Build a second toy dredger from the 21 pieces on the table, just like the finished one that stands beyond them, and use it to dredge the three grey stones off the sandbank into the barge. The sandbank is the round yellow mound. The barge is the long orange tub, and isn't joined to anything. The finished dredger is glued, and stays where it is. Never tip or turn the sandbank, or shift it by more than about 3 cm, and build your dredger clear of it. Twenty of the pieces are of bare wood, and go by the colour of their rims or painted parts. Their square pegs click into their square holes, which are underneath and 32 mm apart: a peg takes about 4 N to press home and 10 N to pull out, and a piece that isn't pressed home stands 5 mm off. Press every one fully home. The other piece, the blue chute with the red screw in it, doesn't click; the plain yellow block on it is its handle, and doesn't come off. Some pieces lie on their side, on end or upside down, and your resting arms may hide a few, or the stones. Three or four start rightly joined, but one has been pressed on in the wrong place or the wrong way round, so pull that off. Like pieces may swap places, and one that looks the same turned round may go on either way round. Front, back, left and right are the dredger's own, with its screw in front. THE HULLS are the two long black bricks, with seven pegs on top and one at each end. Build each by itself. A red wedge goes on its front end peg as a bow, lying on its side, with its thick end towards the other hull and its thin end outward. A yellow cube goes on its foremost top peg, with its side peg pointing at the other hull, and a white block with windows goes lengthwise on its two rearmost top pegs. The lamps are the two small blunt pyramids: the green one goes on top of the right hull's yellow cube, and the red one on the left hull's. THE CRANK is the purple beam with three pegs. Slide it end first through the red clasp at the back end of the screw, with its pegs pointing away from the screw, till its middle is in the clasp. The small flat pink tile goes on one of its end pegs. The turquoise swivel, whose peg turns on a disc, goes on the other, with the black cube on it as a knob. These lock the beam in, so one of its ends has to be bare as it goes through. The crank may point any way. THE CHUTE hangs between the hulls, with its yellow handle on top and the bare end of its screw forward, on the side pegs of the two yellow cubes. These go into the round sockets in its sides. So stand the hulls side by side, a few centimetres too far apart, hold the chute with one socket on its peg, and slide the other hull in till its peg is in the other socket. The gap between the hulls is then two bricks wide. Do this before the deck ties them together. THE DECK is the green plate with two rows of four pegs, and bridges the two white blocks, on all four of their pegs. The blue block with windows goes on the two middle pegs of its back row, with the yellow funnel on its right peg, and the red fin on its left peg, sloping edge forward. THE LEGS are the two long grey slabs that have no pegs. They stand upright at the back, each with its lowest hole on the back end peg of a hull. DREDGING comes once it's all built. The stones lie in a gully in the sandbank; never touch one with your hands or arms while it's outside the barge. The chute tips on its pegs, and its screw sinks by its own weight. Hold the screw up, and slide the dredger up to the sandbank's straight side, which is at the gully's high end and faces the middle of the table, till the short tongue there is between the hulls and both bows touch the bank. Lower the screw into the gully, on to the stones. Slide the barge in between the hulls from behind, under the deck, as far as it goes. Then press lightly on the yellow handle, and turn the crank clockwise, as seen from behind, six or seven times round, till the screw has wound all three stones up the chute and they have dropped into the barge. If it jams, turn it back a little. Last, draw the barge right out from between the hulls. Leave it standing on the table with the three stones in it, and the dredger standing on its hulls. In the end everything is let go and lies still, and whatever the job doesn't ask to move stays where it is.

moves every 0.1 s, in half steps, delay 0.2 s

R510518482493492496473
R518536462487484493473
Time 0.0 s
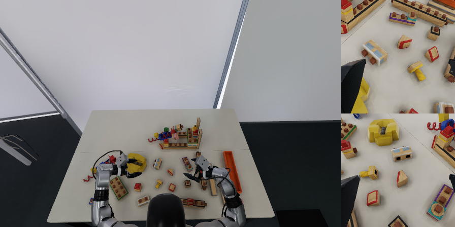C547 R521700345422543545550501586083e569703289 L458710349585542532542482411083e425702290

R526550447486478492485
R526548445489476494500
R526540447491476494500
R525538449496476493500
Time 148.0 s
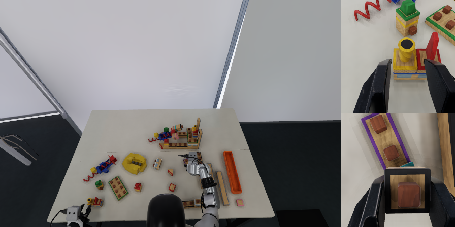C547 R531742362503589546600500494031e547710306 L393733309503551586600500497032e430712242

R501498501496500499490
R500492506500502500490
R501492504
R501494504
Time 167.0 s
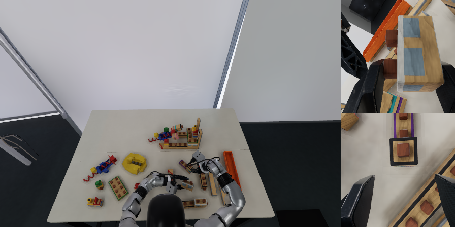C547 R534729356455584531571512570056e566686300 L524733334597522501482579441043e453716300

R482484401474474567500 L500490506
R482508429482478552500 L500490506
R471516455489482543500 L499492507
R476510482495490526500 L499492504
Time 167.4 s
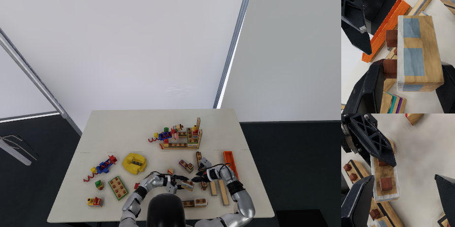C547 R531725339423563511551550571056e572685292 L524733334597522501482579442043e453716300

R491508492497498511500 L499496504
R501504496 L501496501
R501504496
R501504496
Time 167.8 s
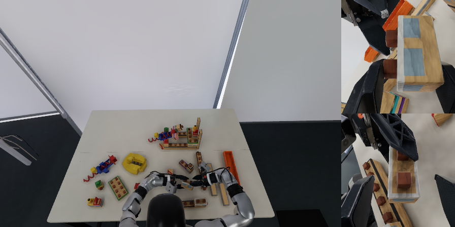C547 R527726336415552504538557572056e572688291 L523732335598521502484579441043e453716300

R501504496
hold
hold
hold
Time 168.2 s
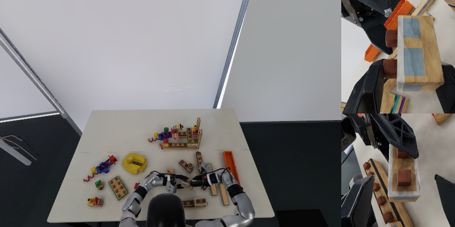C547 R528726335414551504538558572056e572689290 L523732335598521502484579441043e453716300

R483512500497500503500
R466522500494502506500
R458526500494502506500
R459526499
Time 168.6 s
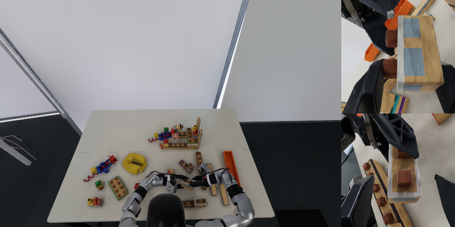C547 R526727336414551504538559571056e572689291 L523732335598521502484579441043e453716300

R466520500
R473516499
R484510499
R491504497
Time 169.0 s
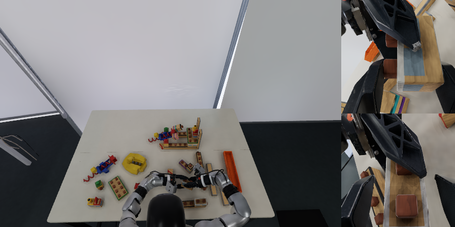C547 R520731336413549504538561570056e570693292 L523732335598521502484579441043e453716300

R494502497500498500463
R494500497500498500463
R496500499500500500477
R496502499500500500488
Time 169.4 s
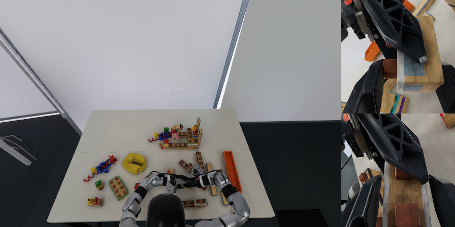C547 R519732336413549504538561570037e570694293 L523732335598521502484579441043e453716300

R497500497499500501489
R499500499499498501489
L501498499500500500517
L501498499500500500517
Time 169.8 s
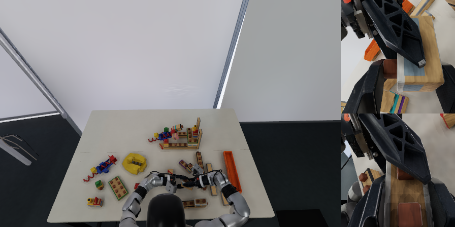C547 R518732336413549505538561570031e570694293 L523732335598521502484579441043e453716300

L500500500500500500512
L499504501
L499506501
L497502500
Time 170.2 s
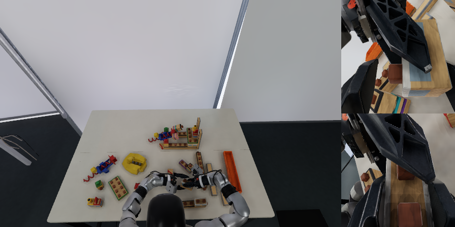C547 R518732335413549503537562570031e570694293 L524731335598520502484580441058e453716300

L499502499
R517498508504518496490
R535498515508536491490
R554492525518556487490
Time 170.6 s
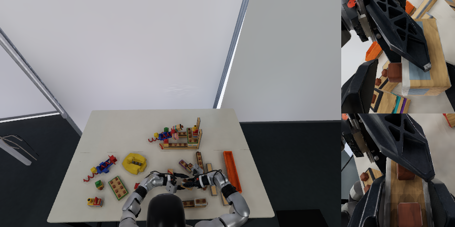C547 R519733335413550505539561569031e571694292 L524731335598520502485579441058e453716300

R563484536528564483490
R565482542534566474490
R563478548539566469490
R570478546542564466490
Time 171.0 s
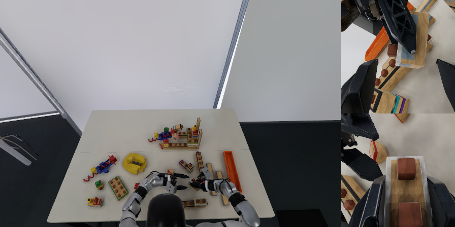C547 R531735338428559536568548556031e575688282 L524732335598521502484579441058e453716300

R578482543542564463490
R584486540536560466490
R585492533532554467490
R569504521522542472490e504534487
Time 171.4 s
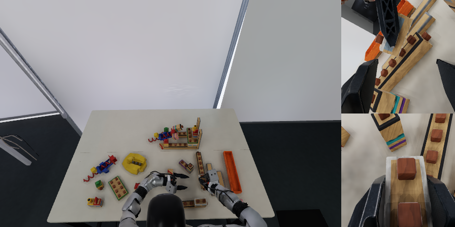C547 R545733343464560571593518531031e577681276 L524732335598521502484579441058e453716300

R547516510515532479490e504546487
R524508504510518487490 L487498502
R514498506506508491490 L475494500
R507498501 L462490499
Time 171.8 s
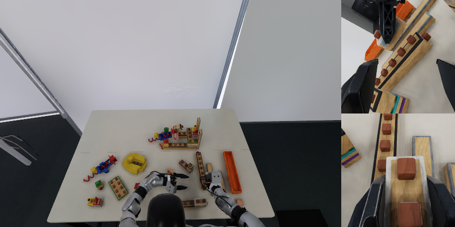C547 R555735346491554584600502509031e577686274 L523732335598521502484579441058e452716300

L458486495
L459484496
L465484496
L480488497
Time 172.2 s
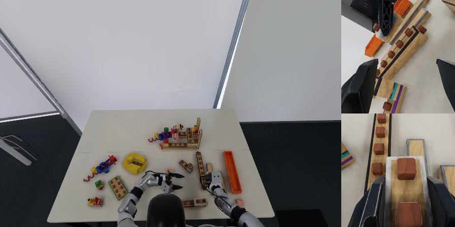C547 R556734347494553585600500507031e577687274 L516731335598522503484579441058e448716299

L491492497
L499496499
hold
hold
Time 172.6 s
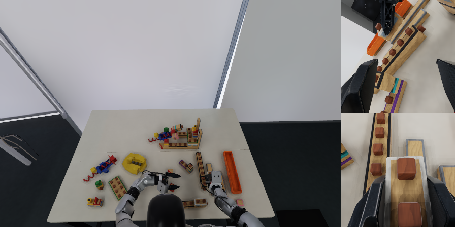C547 R556734347495553585600499507031e577687274 L513730334598521502484579441058e445716298

hold
hold
hold
hold
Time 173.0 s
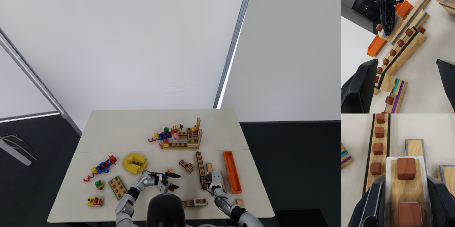C547 R556734347495553585600499506031e577687274 L513729334598521502484579441058e445716298

R483500497
R467500496501500499490
R455498495
R455500492
R467510490500498497490
R479518493
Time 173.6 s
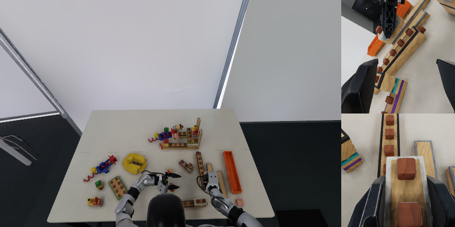C547 R552734347496552586600499506031e577689274 L512729334598521502484579441058e445716298

R490516496
R496510499
R500510497
R500514494497500500490
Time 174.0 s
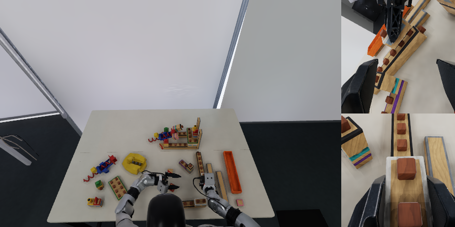C547 R548736346496551586600498506031e576694274 L512729334598521502484579441058e445716298

R499512490
R497512486494500500490
R494512489
R491512494494498500490
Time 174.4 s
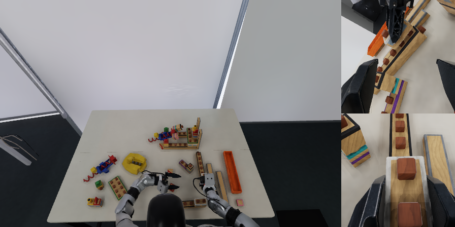C547 R548737345496551586600498506031e576694274 L512729334598521502484579441058e445716298

R493512499
R497512500
R503508500
R504506501
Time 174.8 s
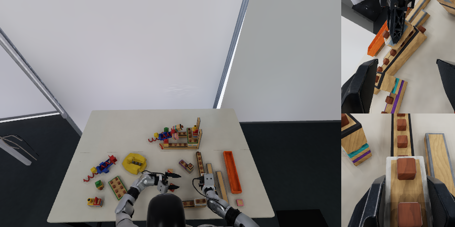C547 R548737345496552585600497506031e576695274 L512729334598521502484579441058e445716298

R506502497
R507502496
R503500491
R499500490
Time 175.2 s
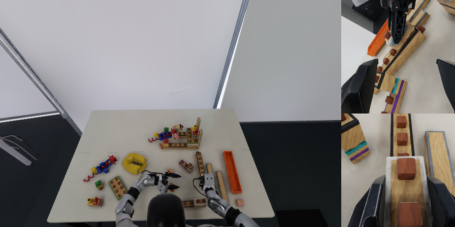C547 R548738345496553585600497507031e576695274 L512729334598521502484579441058e445716298

R494500492
R490500493
R491502497
R493504501
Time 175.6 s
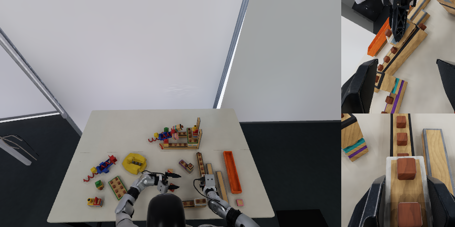C547 R549738344496553585600497506031e576694274 L512729334598521502484579441058e445716298

R496504501
R499504501
R499504499
hold
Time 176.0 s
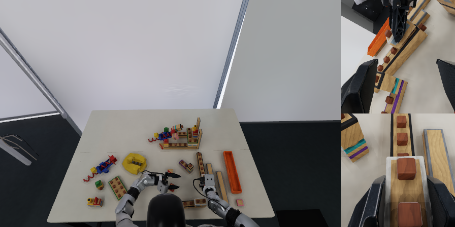C547 R548738344497553585600497506031e576694274 L512729334598521502484579441058e445716298

R497502497
R499502499
R496504499
R499502499
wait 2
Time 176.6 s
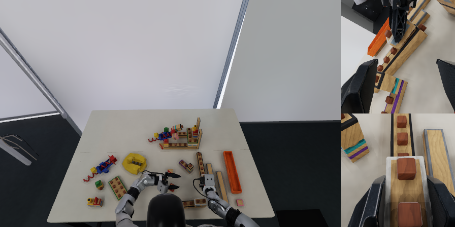C547 R548738345497553585600497506031e576694274 L512729334598521502484579441058e445716298

hold
R503528483490500499490
R507556470480502497490
R508564466477502497490
R511578455469500492490
R512592442459500488490
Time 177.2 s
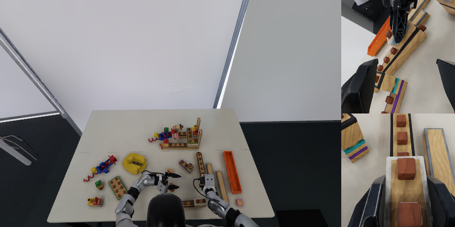C547 R549739345496553585600499505031e576695274 L512729334598521502484579441058e445716298

R511592441459502496490
R512590439459502505490
R500500500500500500490
R500500500500500500490
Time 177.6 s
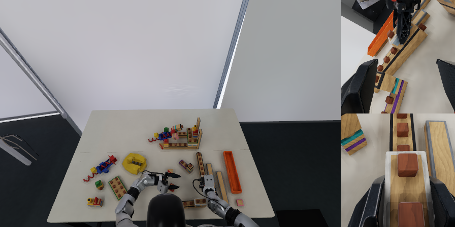C547 R549741344497555583600497506031e576695275 L512729334598521502484579441058e445716298

R499498496
R497498497
hold
hold
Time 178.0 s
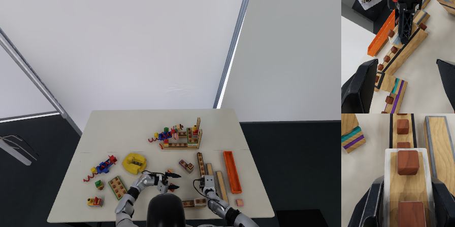C547 R549742344497557582600498505031e576695275 L512729334598521502484579441058e445716298

hold
R497492503503498500490
R496482507508498500490
R496484507508498500518
R496486507508500500518
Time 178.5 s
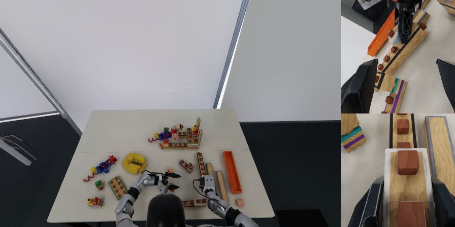C547 R549742343497557582600497506031e576695275 L512729334598521502484579441058e445716298

R499486507507500499512
R499490507
R500490506
R501492507
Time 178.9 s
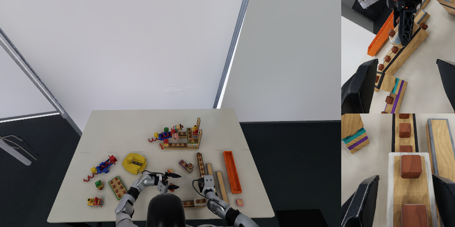C547 R548741343496556583600497507048e576695274 L512729334598521502484579441058e445716298

R500492506
R501484490
R501478473
R500474460
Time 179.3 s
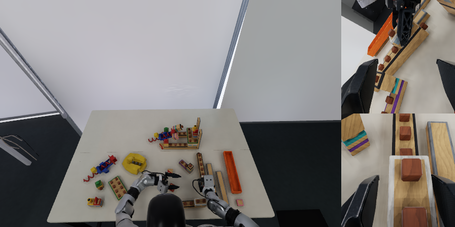C547 R548740344496555584600497507048e576694274 L512729334598521502484579441058e445716298

R497472460
R496478476
R494488492
R496498499
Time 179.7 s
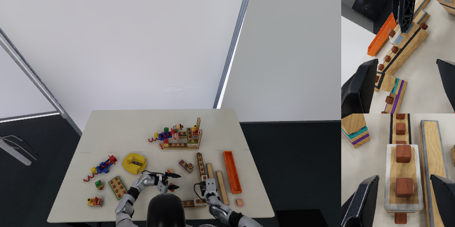C547 R549736337497554584600495507048e577687272 L512729334598521502484579441058e445716298

R500504497
R500504497
R500504497
R500504497
hold
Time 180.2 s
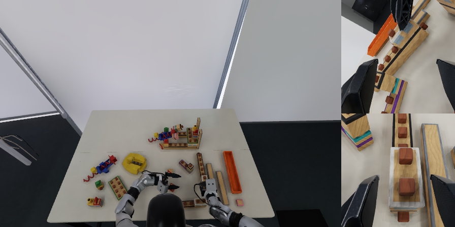C547 R548735337496553584600496507048e577686272 L512729334598521502484579441058e445716298

R511478511506506508500 L499502499485502510500
R524452527513512518500 L496504496468504519500
R565452516518528504500 L493504493448506530500
R600466501521540487500 L490508487437508536500
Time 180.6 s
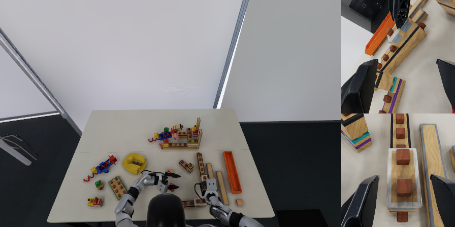C547 R550733338497553585600499505048e577684272 L512730335597524500481576438058e445715299

R613484491515530473500 L484512485432508546500
R606488495514514466500 L480516480434508553500
R589494498507502465500 L477522480451504567500
R571500497503496466500 L477528480468504578500
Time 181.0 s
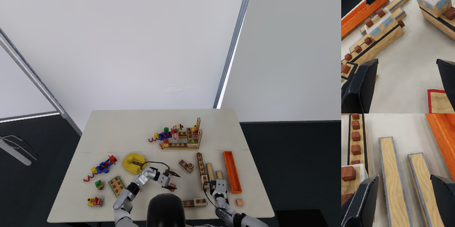C547 R565729337516545588599492486048e577678272 L510730334589543484464544418058e444710302

R542500497500494477500 L480530483492502582500
R521502498500498489500 L483534489511500583500
R510502499 L487528493525496580500
R507502499 L490522499530494578500
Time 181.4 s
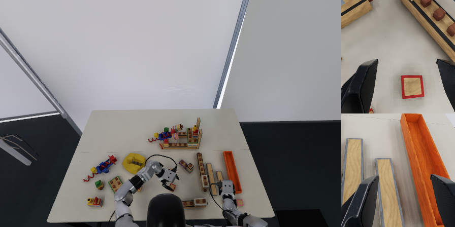C547 R575728337522540589597477487048e576675273 L508733331562574473449512415058e447700309

R507502499 L490518504535488576500
R507502499 L490516507536486577500e592438518
R506502497 L486516514536484572500e596444508
R503502497 L482520516533482566500
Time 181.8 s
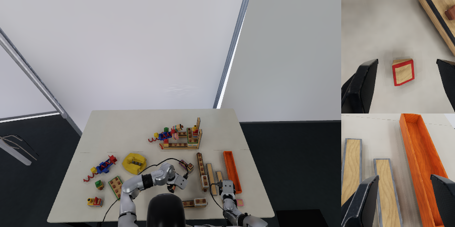C547 R576728337522540589596477487048e576675273 L508736329522597488445502416058e457691313

L478526517527480552500
L479524521526484542500
L482514527521488524500
L487502524514492511500e517492494
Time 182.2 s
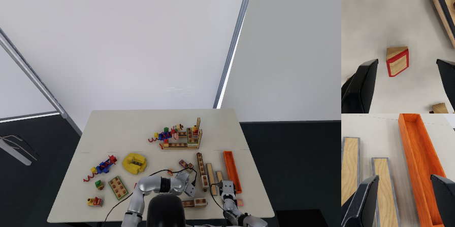C547 R576729336522540589596476487048e576675273 L508740328485599504448496415058e473684313

L492496520510494504500e504490499
L496498513504496501500
L497500511506496500500
L497498511506496500500
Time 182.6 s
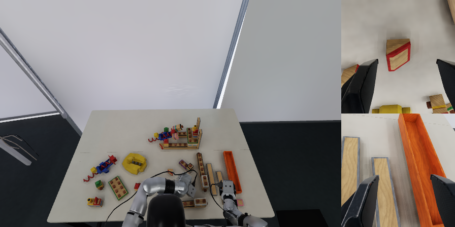C547 R576729336522540589596476487048e576675273 L506742329477597509451496413058e477683312

L499498510
L499500507
L500500506
hold
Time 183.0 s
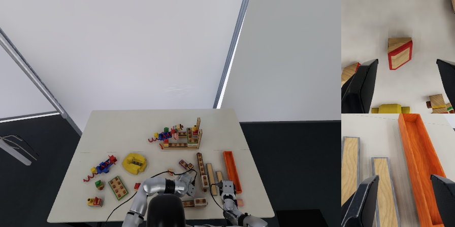C547 R576729336522540589596476487048e576675273 L506741330477597510452498412058e477683312

hold
hold
hold
L496514504
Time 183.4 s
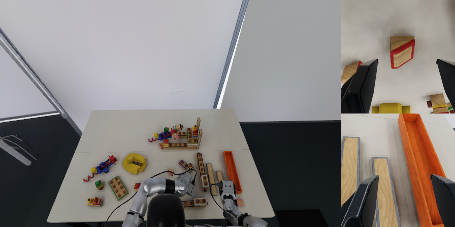C547 R576729336522540589596476487048e576675273 L506741331477597511453498412058e477683312

L492530509500498500500
L490538510
L492538511503496500500
L492534511
L492530509
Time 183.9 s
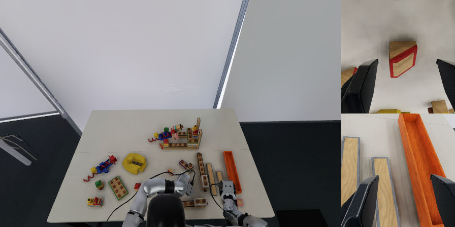C547 R576729336522540589596476487048e576675273 L505746331477597510454498411058e477686312

L493522507
L496518504
L499510504
L499506501
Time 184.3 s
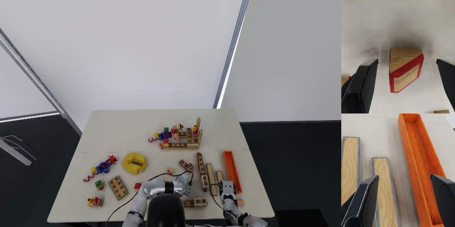C547 R576729336522540589596476487048e576675273 L503752333477597510455499410058e476691312

L500502500500502500460
L501500499500502500460
L501500499500502500474
L501500499500502500488
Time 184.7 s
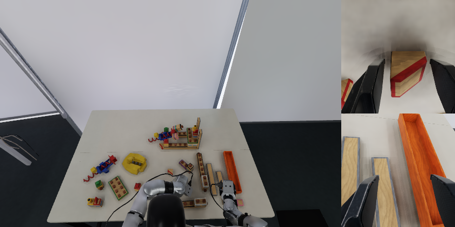C547 R576729336522540589596476487048e576675273 L503753333477597511455499411038e476691312

L500500500500502500488
L500500500500500500488
L500478500
L500456500
R476496507499482496508 L501452496487506482490
R452490515496464493508 L503460489474512463490
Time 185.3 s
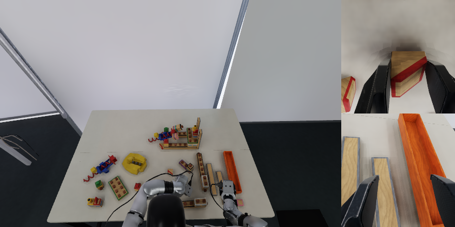C547 R576729336522540589596476487048e576675273 L503751334477596512454500411031e475690312

R412486520491444489505 L498478482467514442490e388490514
R386486522491436489500 L500490472465514430490e376512498
R363488517490430490500 L484490465467504422490
R357490508490426490500 L479480465471496418490
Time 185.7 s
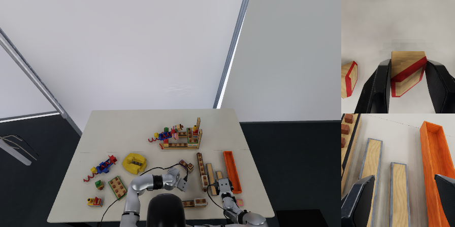C547 R567727339504542590595471510055e575672275 L499746334497600500452499412031e461687314

R360500488487424490500 L471468466478488417490
R365506474486422489500 L471460469481482417490
R378514456482420487500 L471456466484476417490
R391520443477422483500 L476456465485474418490
